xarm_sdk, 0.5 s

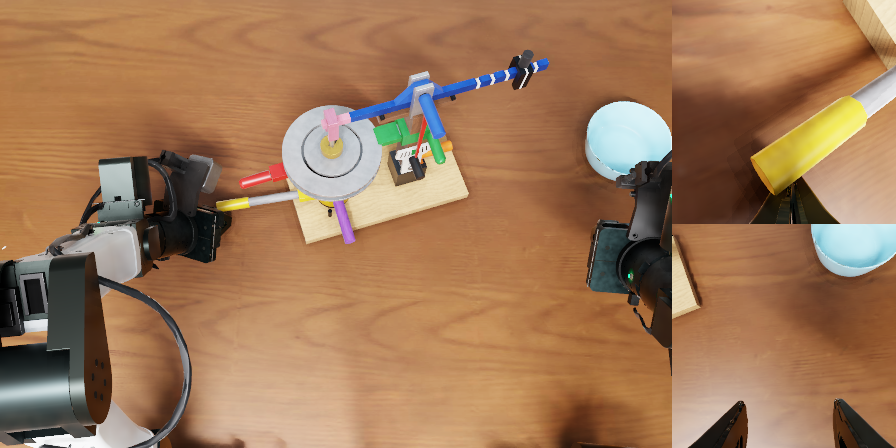R 267 -269 200, 57 -4 -82, -8 -100 0, 37. L 347 196 14, 41 -50 -76, -36 -85 37, 0. Camera 35 35 898, 33 1 -94, 1 -100 0
right.set_servo_cartesian([266.7, -269.0, 199.9, -179.8, -35.0, -4.4])
right.set_gripper_position(343)
left.set_servo_cartesian([347.0, 196.3, 13.7, 153.8, -31.9, -8.3])
left.set_gripper_position(0)

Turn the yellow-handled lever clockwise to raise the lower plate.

right.set_servo_cartesian([266.8, -269.0, 199.9, -179.7, -35.1, -4.5])
right.set_gripper_position(348)
left.set_servo_cartesian([413.3, 192.8, 28.7, 153.2, -37.7, -34.5])
